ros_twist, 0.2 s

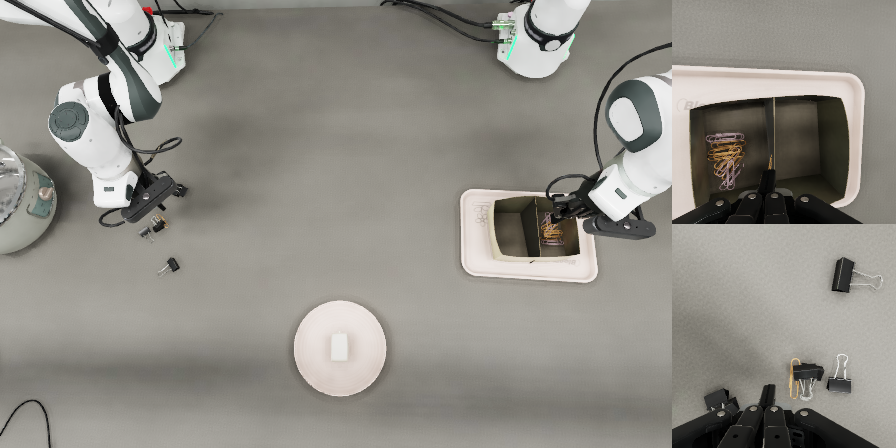R 435 -426 61, 4 3 -100, 70 -71 0, 1. L 502 468 130, 2 -25 -97, -3 -97 25, 1. Camera 835 42 1035, -34 -4 -94, -1 100 -4

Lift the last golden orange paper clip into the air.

right_twist: {linear: {x: -0.003, y: -0.028, z: -0.010}, angular: {x: -0.02, y: 0.03, z: -0.07}}
right_gripper: {position: 0.000}
left_twist: {linear: {x: 0.000, y: 0.031, z: 0.001}, angular: {x: 0.07, y: -0.03, z: 0.00}}
left_gripper: {position: 0.000}
